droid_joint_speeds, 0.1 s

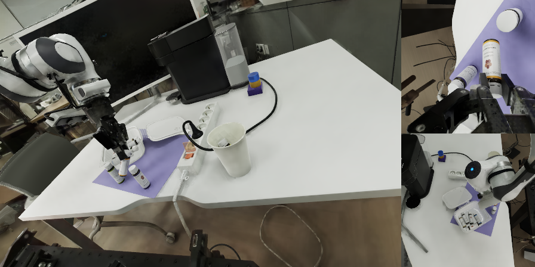R joints 5 18 2 -136 -11 131 87, 396 19 93, -36 -19 -92, 87 28 -40, 22. Camera 38 -423 357, 76 40 -52, 22 -90 -38

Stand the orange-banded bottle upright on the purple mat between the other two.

[0.32, -0.17, -0.06, -0.24, -0.71, 0.12, 1.19, 1.00]
